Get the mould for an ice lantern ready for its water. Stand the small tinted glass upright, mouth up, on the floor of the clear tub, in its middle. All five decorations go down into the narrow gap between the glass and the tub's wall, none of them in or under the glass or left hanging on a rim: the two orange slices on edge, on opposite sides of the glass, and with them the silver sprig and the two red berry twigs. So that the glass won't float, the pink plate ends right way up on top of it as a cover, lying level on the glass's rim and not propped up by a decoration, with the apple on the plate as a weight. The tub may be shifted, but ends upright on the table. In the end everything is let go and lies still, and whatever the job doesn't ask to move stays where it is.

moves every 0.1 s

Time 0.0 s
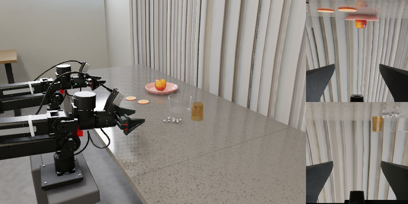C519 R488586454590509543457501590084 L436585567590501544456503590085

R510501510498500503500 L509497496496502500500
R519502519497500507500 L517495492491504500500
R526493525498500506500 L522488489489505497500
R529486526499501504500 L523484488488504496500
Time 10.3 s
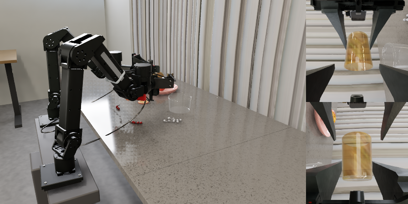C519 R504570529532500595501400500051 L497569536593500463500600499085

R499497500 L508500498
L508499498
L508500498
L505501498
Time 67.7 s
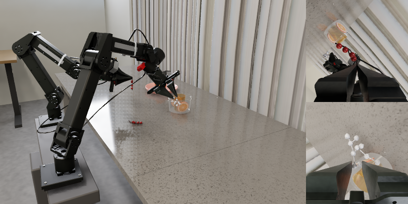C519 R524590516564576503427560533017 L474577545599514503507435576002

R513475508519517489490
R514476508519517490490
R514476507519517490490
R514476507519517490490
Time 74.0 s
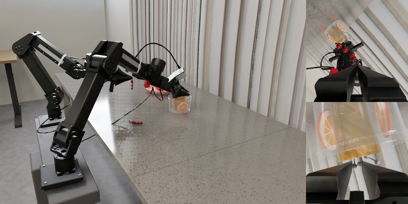C519 R540592533589542517492478597017 L474577545599514503507435576002

hold
hold
R500499500500500500514
R500499500500500500509
R500499500500500500507
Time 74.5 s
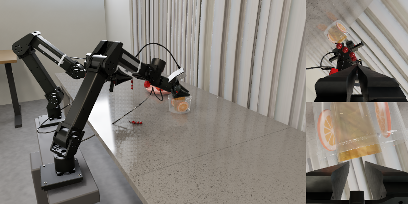C519 R540592533589542517492478597026 L474577545599514503507435576002

R500499500
hold
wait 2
R499499500
R499489500
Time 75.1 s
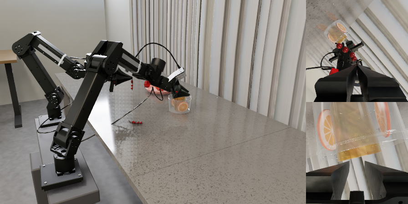C519 R540592533589543517492478597026 L474577545599514503507435576002

R500478500
R488478492499500503506
R476483484499499506506
R471494476498499508500
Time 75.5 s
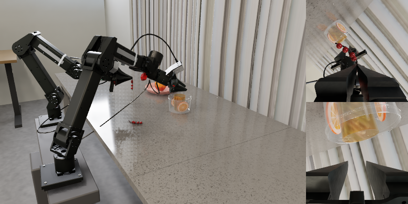C519 R535585529587547517493479597031 L474577545599514503507435576002

R473500472498499509500
R475502469498499509500
R483501479499499506500
R484502479499499506500
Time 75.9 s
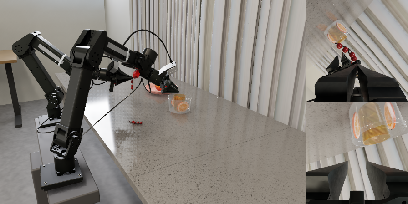C519 R526585520582555517493480598031 L474577545599514503507435576002

R482504473498499508500
R479504467498499509500
R486501477499500506500
R485504478499500506500 L509499498
